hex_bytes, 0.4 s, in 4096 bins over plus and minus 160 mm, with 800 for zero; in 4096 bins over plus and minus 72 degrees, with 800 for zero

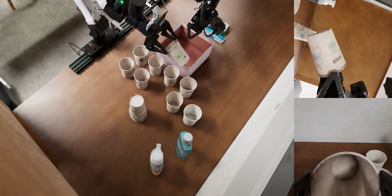R 87 625 543, 79 26 -55, -58 4 -82, 71. L 191 624 617, -45 2 -89, 30 -94 -18, 91. Camera 871, 0 89 46, 100 0 0

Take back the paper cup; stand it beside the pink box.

75A9E26F5759752878509806802802802806B34092
